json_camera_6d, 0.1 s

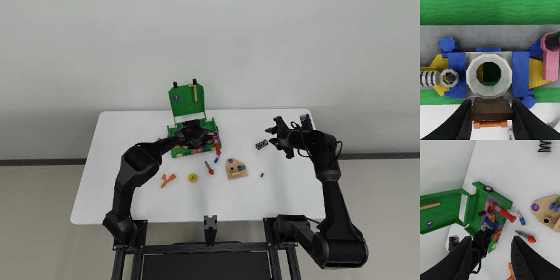R 219 -17 782, -36 -11 93, 37 90 25, 33. L -64 22 1034, -4 28 96, 97 -20 10, 31. Camera 991, 1 -50 -87
{"right": {"position": [0.219, -0.017, 0.782], "rotation": [0.857, -0.429, 0.286, 0.366, 0.897, 0.249], "gripper": 0.033}, "left": {"position": [-0.064, 0.022, 1.034], "rotation": [-0.218, -0.940, 0.263, 0.975, -0.198, 0.102], "gripper": 0.031}}

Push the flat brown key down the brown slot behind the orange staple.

{"right": {"position": [0.219, -0.017, 0.782], "rotation": [0.857, -0.429, 0.286, 0.366, 0.897, 0.249], "gripper": 0.034}, "left": {"position": [-0.065, 0.026, 1.041], "rotation": [-0.215, -0.939, 0.269, 0.975, -0.191, 0.111], "gripper": 0.000}}
